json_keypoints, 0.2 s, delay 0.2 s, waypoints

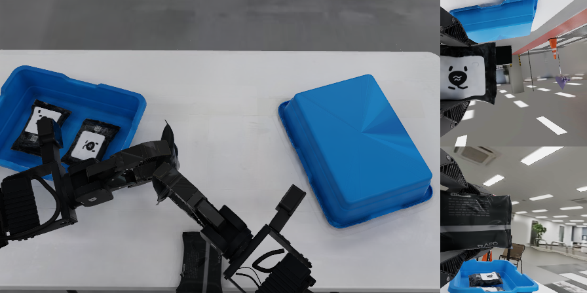R 397 86 229, 62 78 11, 15 2 -99, 83. L 431 76 230, 40 -92 5, -15 -1 99, 72. Camera 129 -21 845, 46 2 -89, 5 -100 0
{"right": {"points": [322.2, -7.1, 216.5, 389.0, 85.4, 279.9, 404.2, 87.1, 178.6]}, "left": {"points": [383.2, 185.7, 224.5, 423.9, 75.3, 276.2, 437.4, 76.1, 184.8]}}

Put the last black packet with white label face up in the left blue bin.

{"right": {"points": [321.4, -7.2, 215.9, 387.8, 85.9, 282.0, 403.8, 86.6, 173.0]}, "left": {"points": [385.4, 188.1, 225.9, 429.7, 78.0, 256.0, 436.8, 78.4, 208.1]}}
